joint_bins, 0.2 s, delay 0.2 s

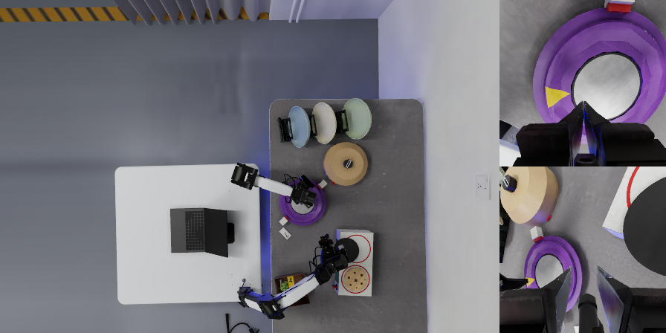R joints 30 112 97 -44 -24 18, 394 -7 144, 20 57 -79, 34 -80 -49, 29. L joints -20 85 56 -51 4 -64, 259 186 69, 11 -12 -99, 67 -72 17, 0. Camera 63 333 2005, -1 0 -100, 100 -2 -1

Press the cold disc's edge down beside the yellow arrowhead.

130 132 118 137 105 125 86 128 128 128 128 128 128 0
